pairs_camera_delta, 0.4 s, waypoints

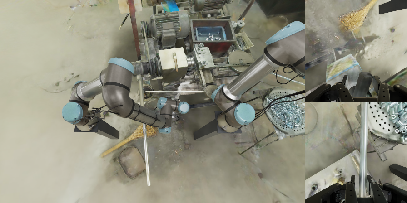R 872 -244 1161, 1 35 94, -38 87 -32, 26. L 127 26 1241, -22 -4 97, -92 -31 -23, 56. Camera 1846, -2 -34 -94

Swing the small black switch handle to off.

R: position x=+0 y=-1 z=+0 rotation rx=+0.0 ry=+0.0 rz=-0.2 grip=-1 | L: position x=+31 y=+4 z=-1 grip=-1
